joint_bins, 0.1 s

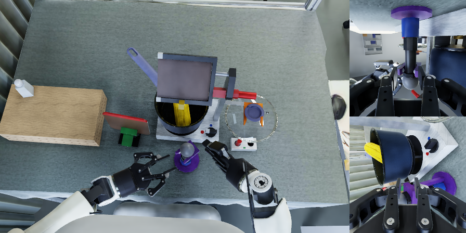R joints 11 -11 6 -116 5 37 41, 350 -126 146, 65 57 -50, -37 -33 -87, 28. L joints -5 22 -50 -84 107 18 -20, 303 -12 107, 44 -90 -6, 90 44 1, 39. Camera 122 -36 988, 36 1 -93, 4 -100 0

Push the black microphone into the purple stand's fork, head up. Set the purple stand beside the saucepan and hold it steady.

130 127 127 127 128 128 128 115 129 129 128 126 128 128 128 116
